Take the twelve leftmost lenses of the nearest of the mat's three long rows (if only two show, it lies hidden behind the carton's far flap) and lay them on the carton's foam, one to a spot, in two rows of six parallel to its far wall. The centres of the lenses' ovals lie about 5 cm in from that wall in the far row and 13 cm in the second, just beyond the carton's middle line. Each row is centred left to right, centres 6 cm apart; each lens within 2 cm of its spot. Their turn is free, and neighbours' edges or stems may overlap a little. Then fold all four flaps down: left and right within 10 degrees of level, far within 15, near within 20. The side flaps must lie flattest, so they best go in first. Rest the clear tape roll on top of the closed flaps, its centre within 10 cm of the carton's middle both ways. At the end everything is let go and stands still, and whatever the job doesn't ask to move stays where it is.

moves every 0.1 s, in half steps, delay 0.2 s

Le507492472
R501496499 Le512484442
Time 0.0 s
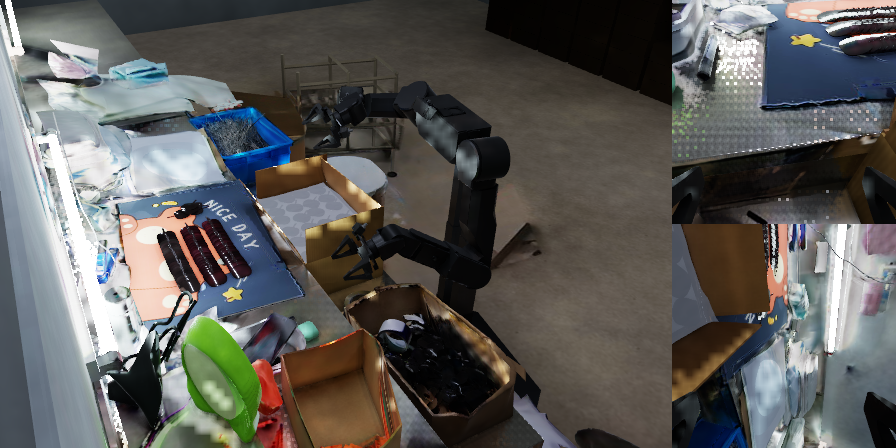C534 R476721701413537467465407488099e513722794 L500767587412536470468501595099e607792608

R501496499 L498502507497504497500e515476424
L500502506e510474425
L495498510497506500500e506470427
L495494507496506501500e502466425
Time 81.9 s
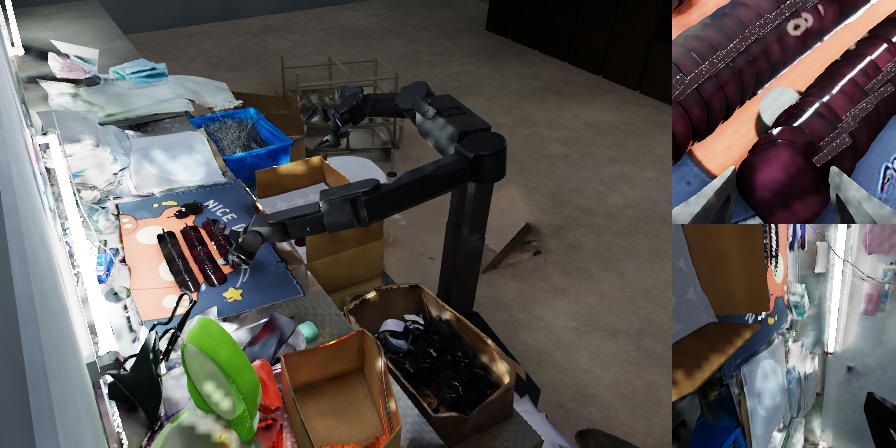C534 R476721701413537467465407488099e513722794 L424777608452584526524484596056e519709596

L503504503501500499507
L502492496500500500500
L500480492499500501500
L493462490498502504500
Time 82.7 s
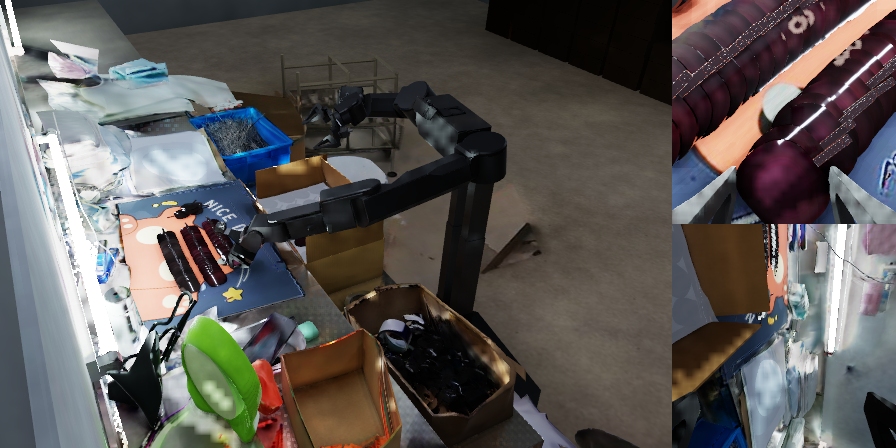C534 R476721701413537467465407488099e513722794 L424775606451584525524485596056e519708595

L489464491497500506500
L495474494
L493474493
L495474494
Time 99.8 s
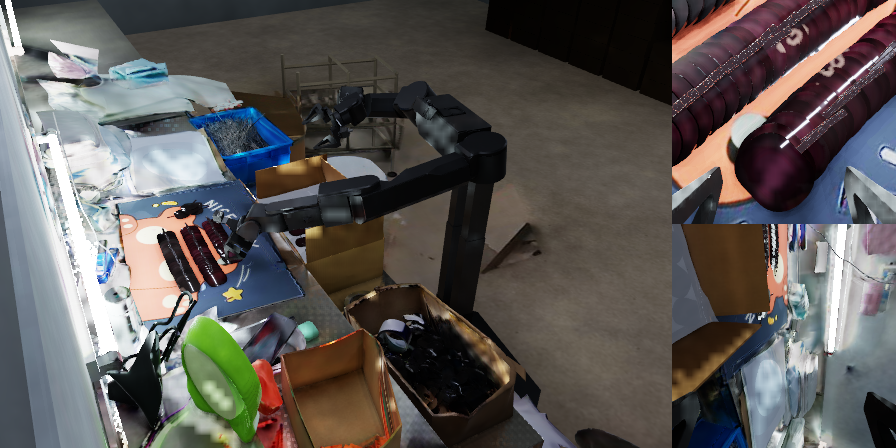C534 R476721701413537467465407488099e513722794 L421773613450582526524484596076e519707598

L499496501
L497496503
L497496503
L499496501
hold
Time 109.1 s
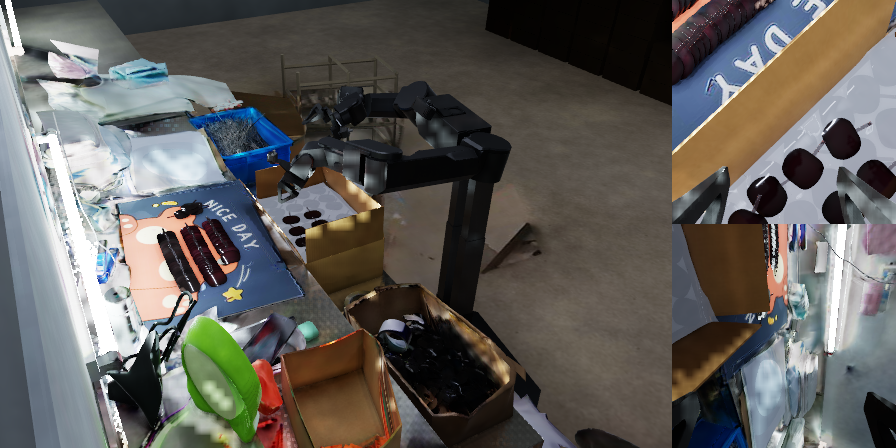C534 R476721701413537467465407488099e513722794 L453744641452586518529496596070e529680584

L374532371518486511506
L378564373512482508500
L410602411507486502500
L434612449503488500500
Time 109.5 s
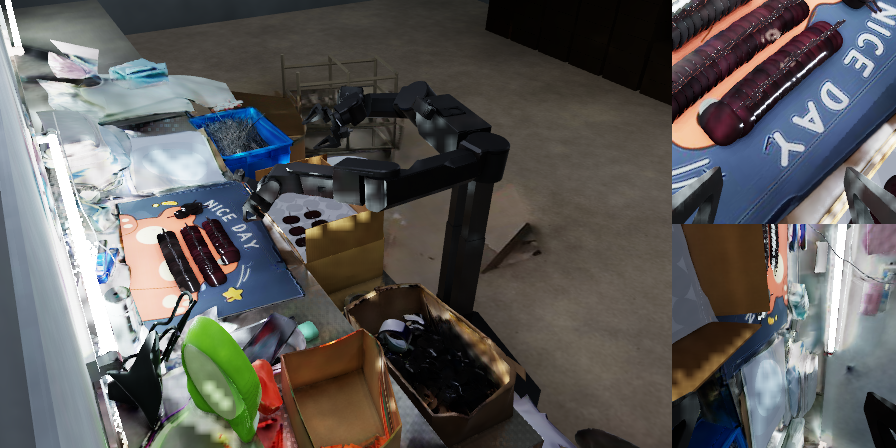C534 R476721701413537467465407488099e513722794 L430750620447580528528486595077e527691584

L459592464500492500500
L466572460499490501500
L480548464499492501500
L490540468497492500500
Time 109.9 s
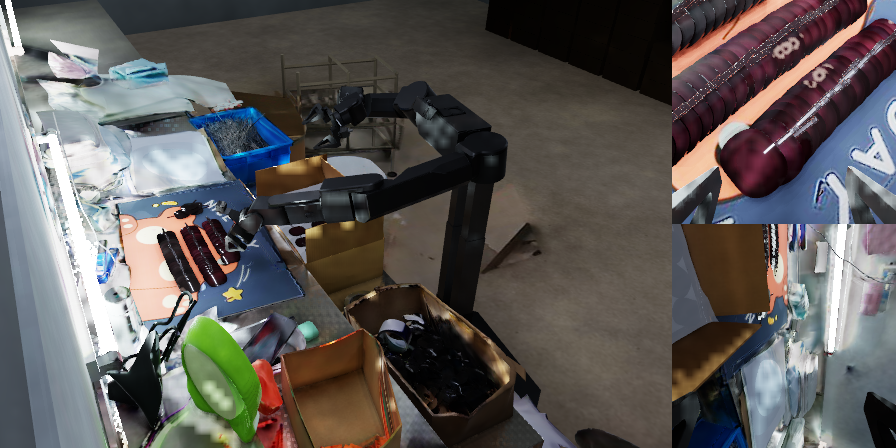C534 R476721701413537467465407488099e513722794 L420768616446579529527484595077e520704594

L501524480
L502514487
L502506493
L502506493
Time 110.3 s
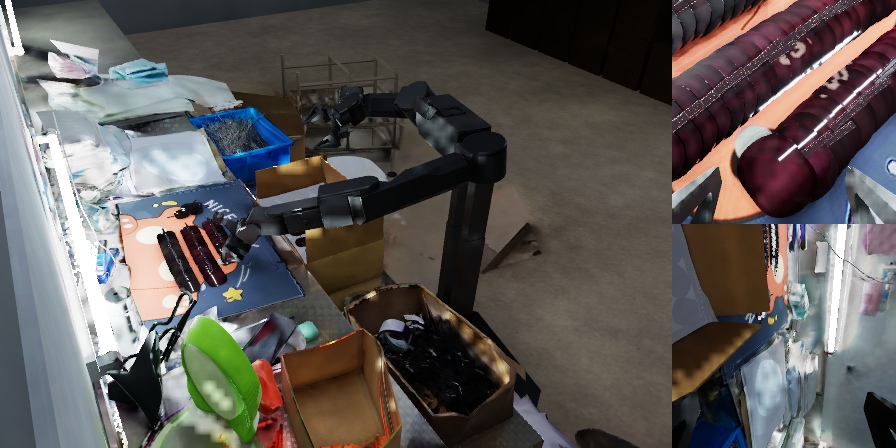C534 R476721701413537467465407488099e513722794 L419772613445579527524485596077e518708599

L502506493
L502506493
L502506496
L502506496
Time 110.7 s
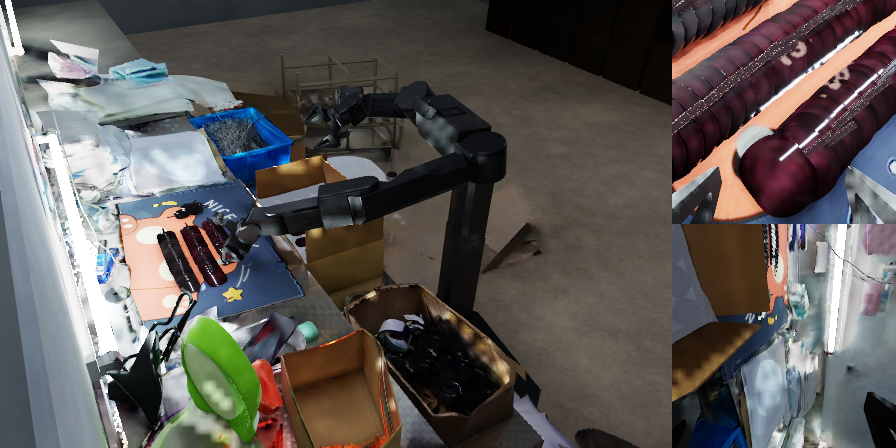C534 R476721701413537467465407488099e513722794 L419772613445579527524485596077e518708599

L502504496
hold
hold
hold
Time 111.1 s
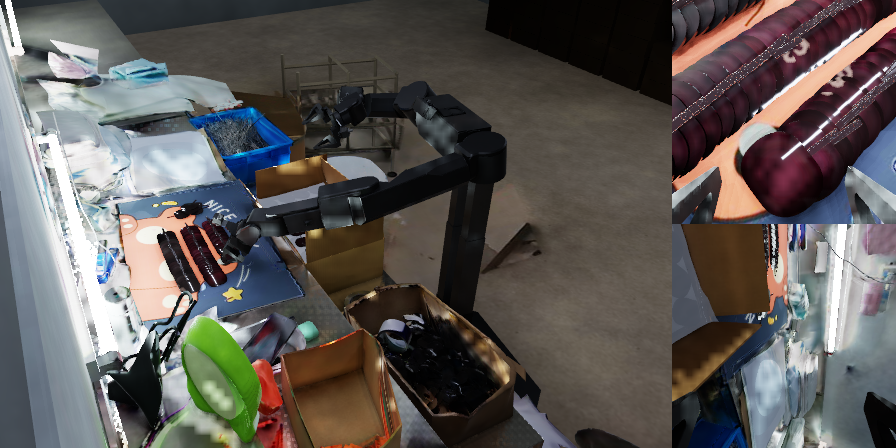C534 R476721701413537467465407488099e513722794 L419773613445579526524485596077e518709599

L499508499
L499518499500498500500
L499524499
L501526507
L500514506499500499495
L500506503499500499495
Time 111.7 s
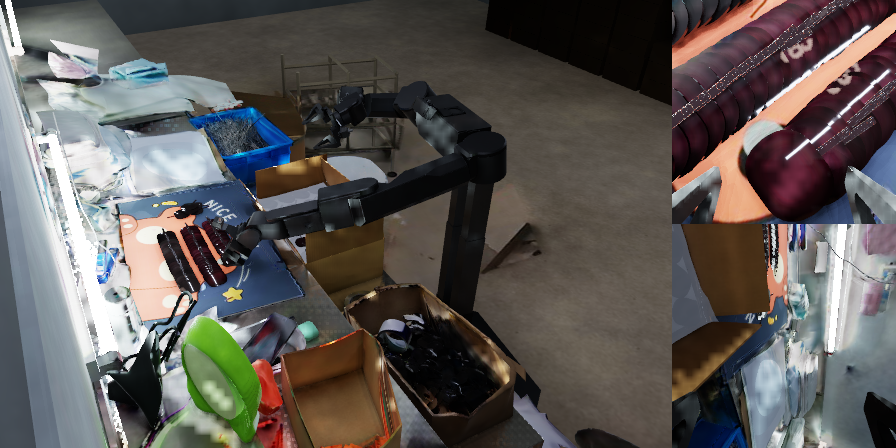C534 R476721701413537467465407488099e513722794 L419776612445579526523485596077e518710600

L501506504500500500494
L500506506500500500494
L501506507501502499494
L501506507501502499494
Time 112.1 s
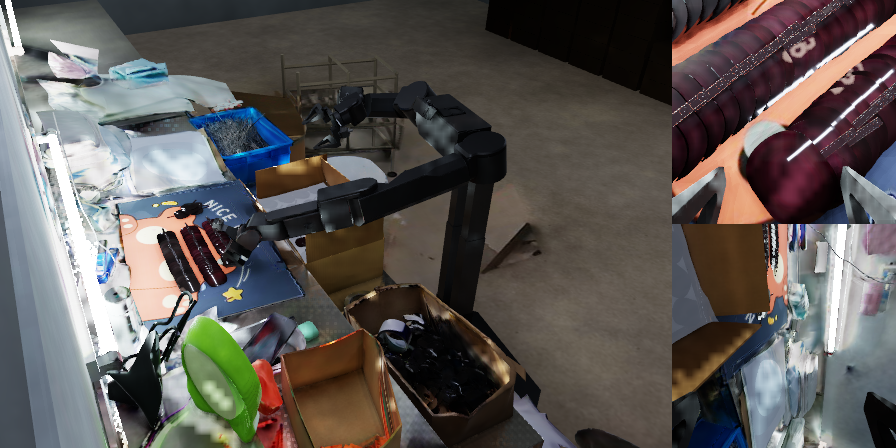C534 R476721701413537467465407488099e513722794 L419777612444579525522485596069e518711601

L500506506500500500494
L503504506500500500494
L504504507501502499494
L505504509501504499494
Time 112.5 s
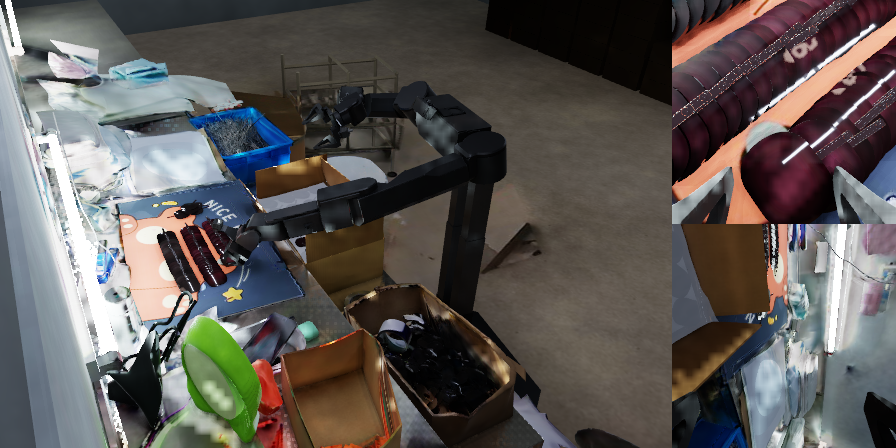C534 R476721701413537467465407488099e513722794 L418777611444579524521486597059e517711601

L503504503501502499494
L503504503501500499494
L501504501500500500495
L501504501500500500495
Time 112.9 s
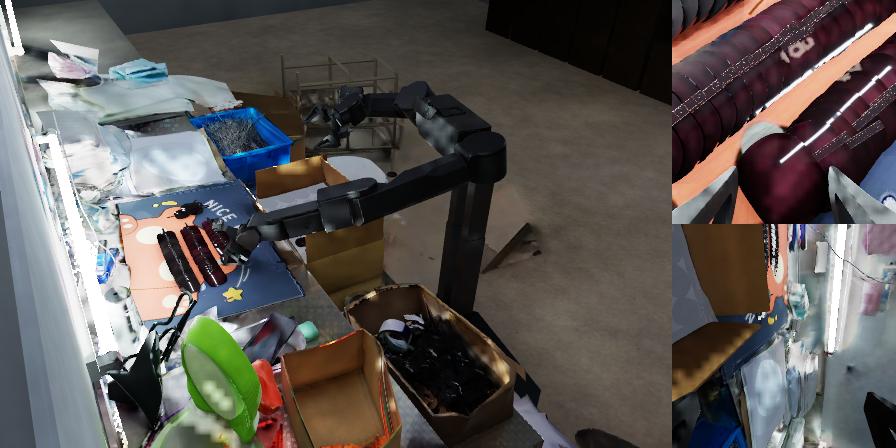C534 R476721701413537467465407488099e513722794 L418777612444579525523485596055e517711601

L500492494500500500507
L499480490499500501500
L493464487498500504500
L488448484498502507500
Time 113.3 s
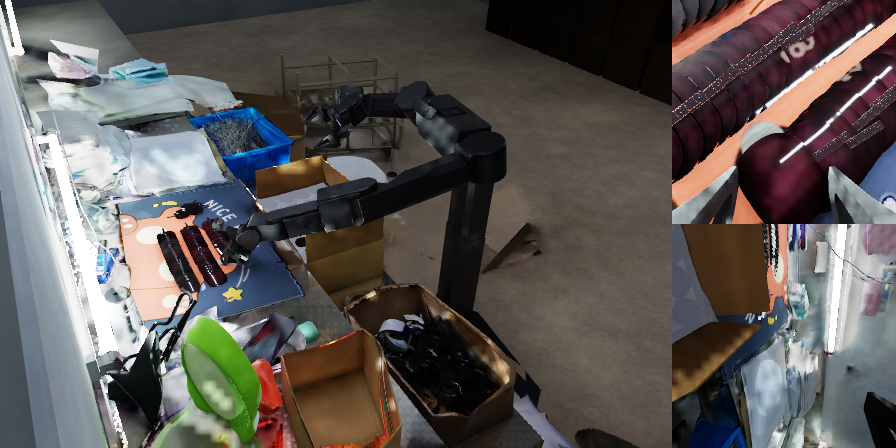C534 R476721701413537467465407488099e513722794 L418777612444579525522485596055e517711601

L484442477497500508500
L480434472497498511500
L485448475497498508500
L491468478
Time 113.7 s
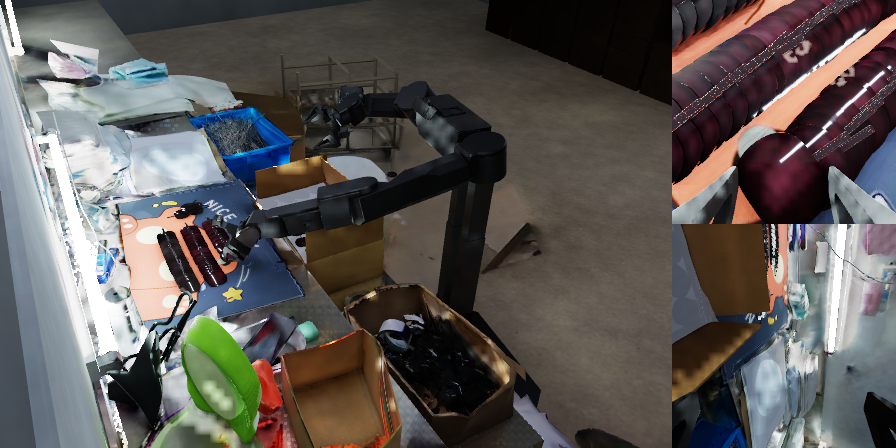C534 R476721701413537467465407488099e513722794 L418772612443578526524486596055e518709600

L495478483
L494478481
L495478483
L494478481
L494478484
L495484488
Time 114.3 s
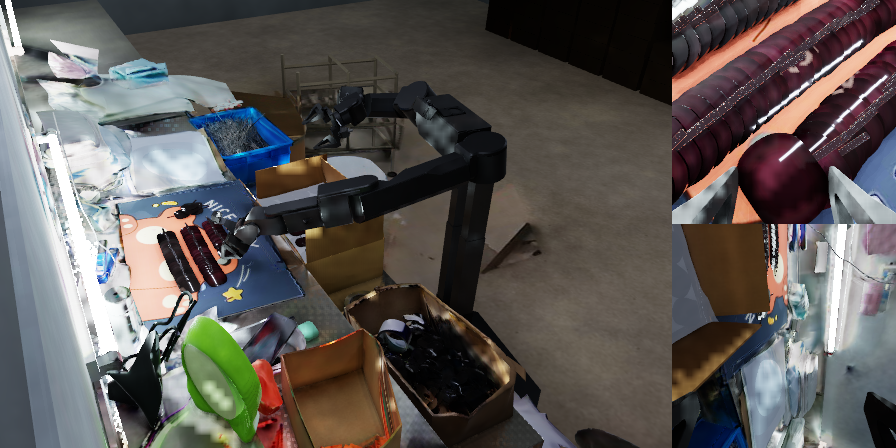C534 R476721701413537467465407488099e513722794 L417770611442578525524487596055e518707599

L498494491
L500500494
L500500494
hold
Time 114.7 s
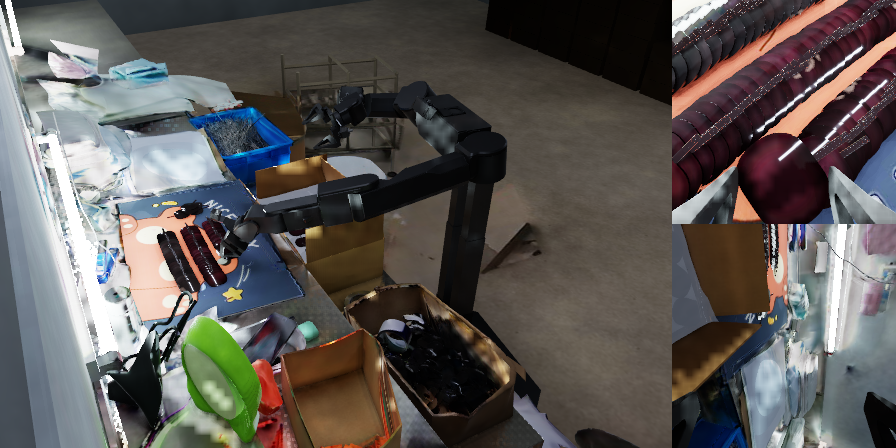C534 R476721701413537467465407488099e513722794 L417768610441577524524488596055e518706599

hold
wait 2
L511478506500500500508
L522454512
L544410533501506501500
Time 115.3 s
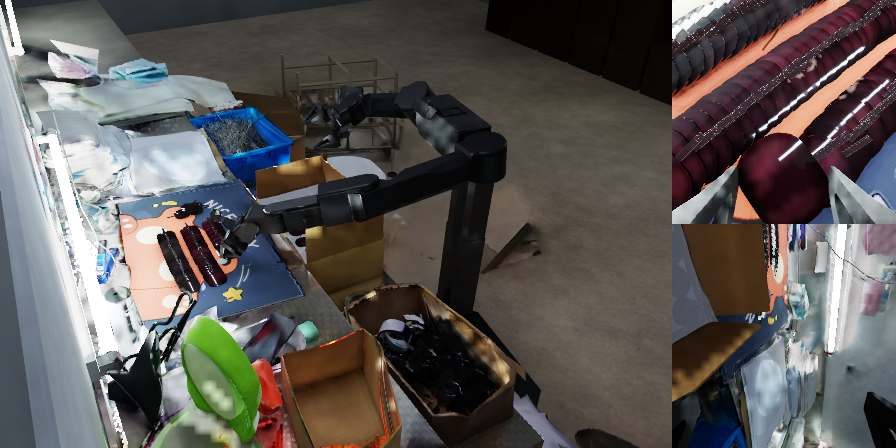C534 R476721701413537467465407488099e513722794 L418767608441578521520489597055e521702593

L556384558503508500500
L587394589502514496500
L608414599497514494500
L634460611495516488500
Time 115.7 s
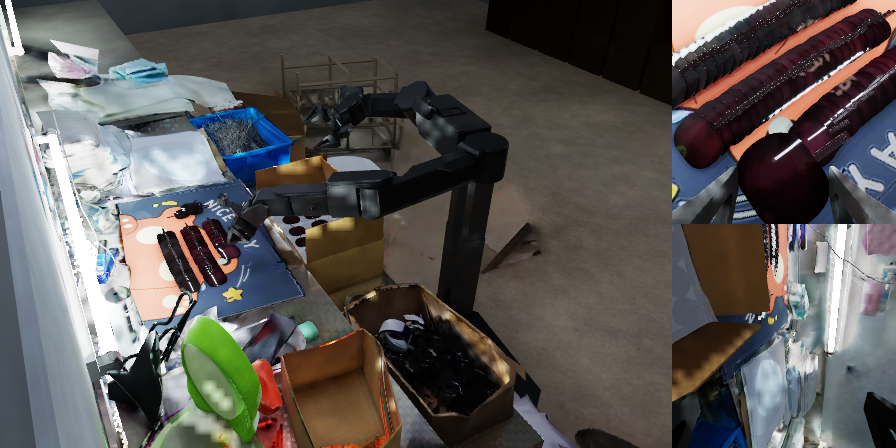C534 R476721701413537467465407488099e513722794 L426749609440579516517492598055e527692582

L644488610489514485500
L650506610487514482500
L653510604487512482500
L650516596487512482500
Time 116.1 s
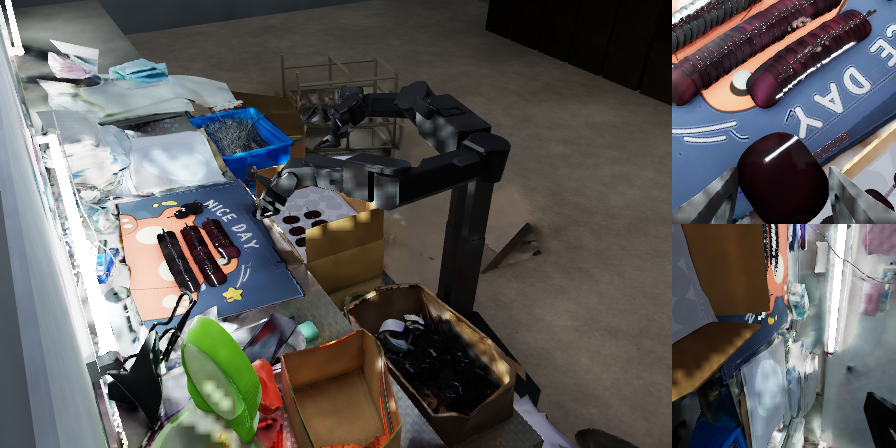C534 R476721701413537467465407488099e513722794 L454743626448585509517499599055e535680575

L646526591485512484500
L630566582491512487500
L615600587493516490500
L598628568499510487500
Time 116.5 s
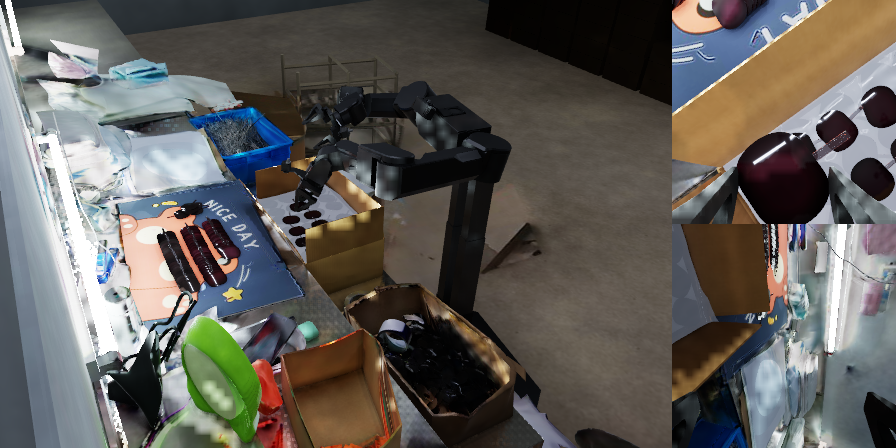C534 R476721701413537467465407488099e513722794 L477748637451587501516508598055e533681578

L585636560502512487500
L562606544502508490500
L549580536502508493500
L531552531500506497500
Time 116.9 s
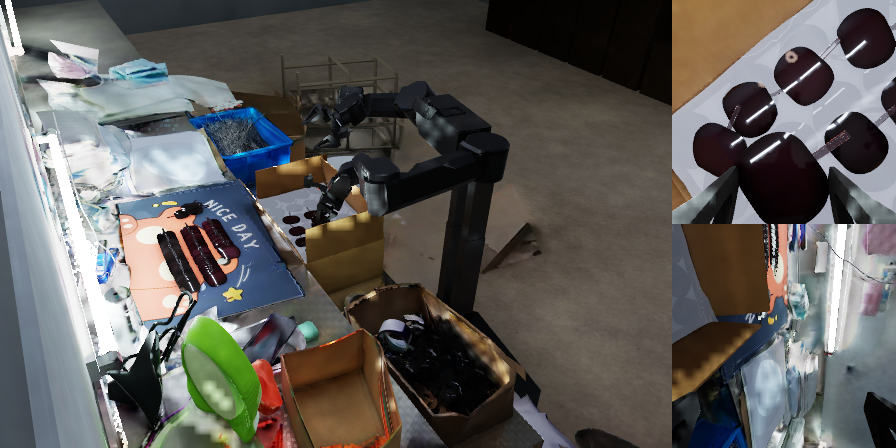C534 R476721701413537467465407488099e513722794 L489768643456590502518507598055e528692581

L526542525502506496500
L516532523502506496500
L513530518
L509522516500504497514
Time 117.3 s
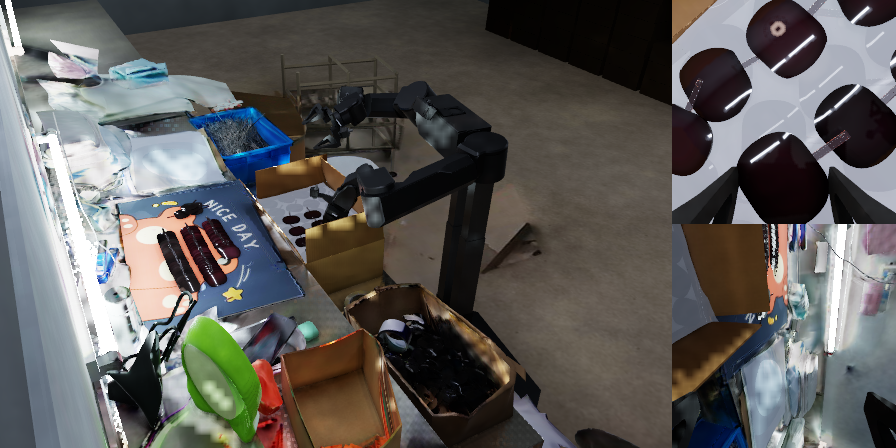C534 R476721701413537467465407488099e513722794 L491775645456590502519507598055e526700582

L506514516501504499508
L504508513
L505508514
L507508513
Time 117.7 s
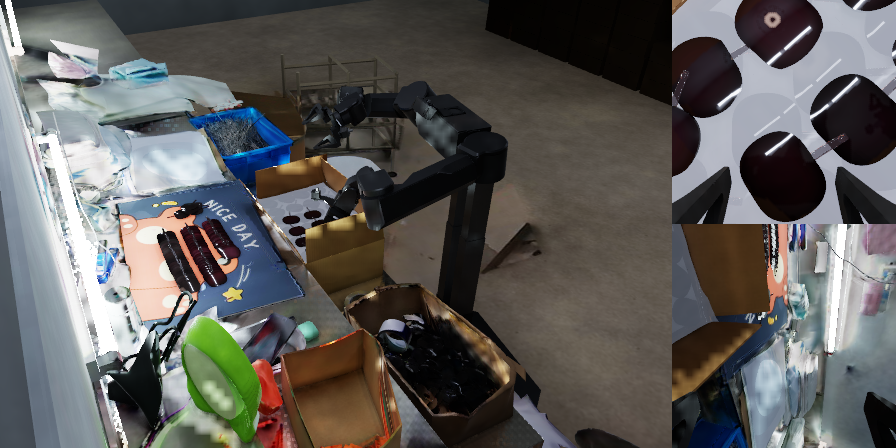C534 R476721701413537467465407488099e513722794 L492777646456590503520507598064e526701583

L507510513
L505506512
L501504507
hold
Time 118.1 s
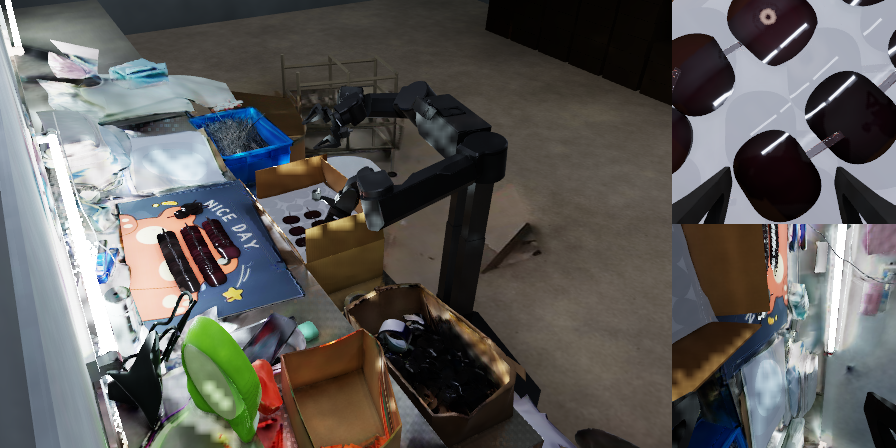C534 R476721701413537467465407488099e513722794 L493778647457590504521506597064e526702583

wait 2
L496478498
L492454497
L468408486
L446370476
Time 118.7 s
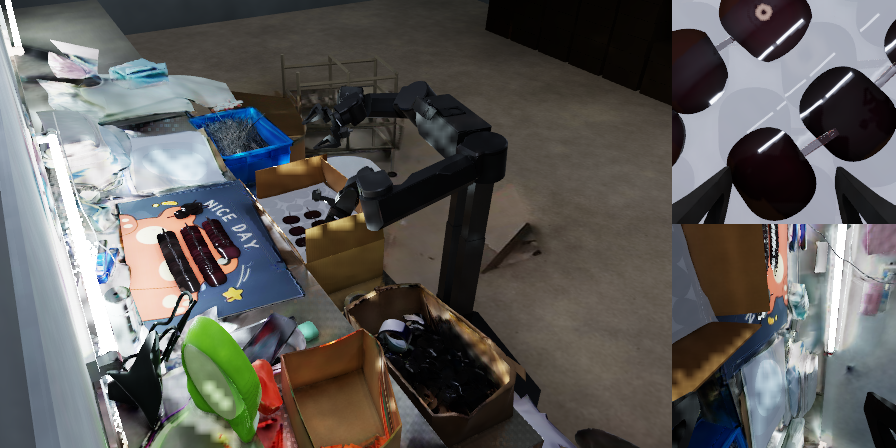C534 R476721701413537467465407488099e513722794 L493777647459591503521507597064e526698583

L421354458501496510500
L409362442504492507500
L383398434509490510500
L359426429515490513500
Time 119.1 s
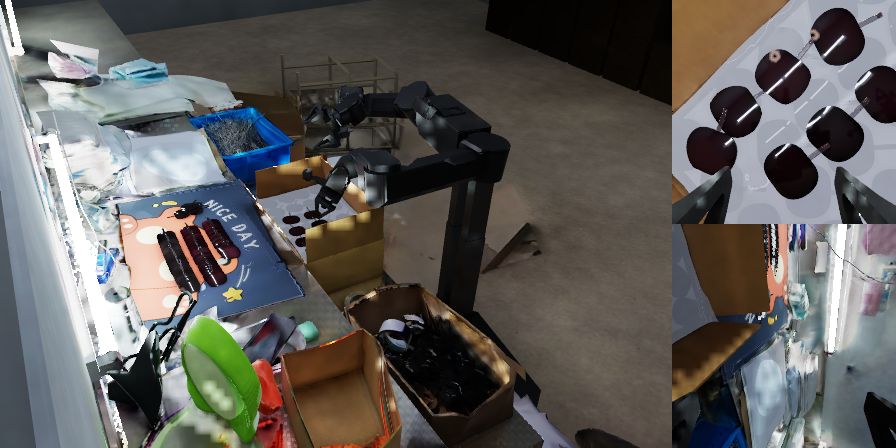C534 R476721701413537467465407488099e513722794 L483754644460591506527505596064e530683581

L346462421519488512507
L342480417521488514507
L345498414522488512509
L347504416521488511505
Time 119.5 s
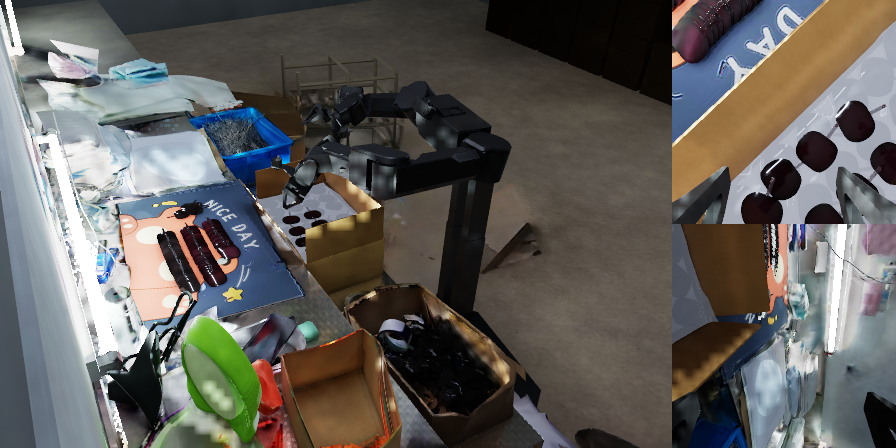C534 R476721701413537467465407488099e513722794 L456744636453586519529495596069e532680579

L357532427517488509505
L370562438511490509500
L408594444506490503500
L433604445503486500500
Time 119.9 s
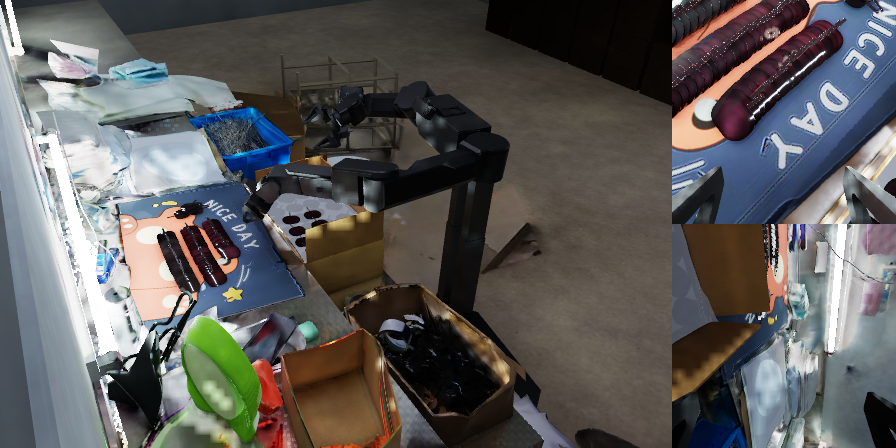C534 R476721701413537467465407488099e513722794 L429751626447580529530486594075e526692585

L457582456500490500500
L468562462500490500500
L481540474499494501500
L490530477499494501500
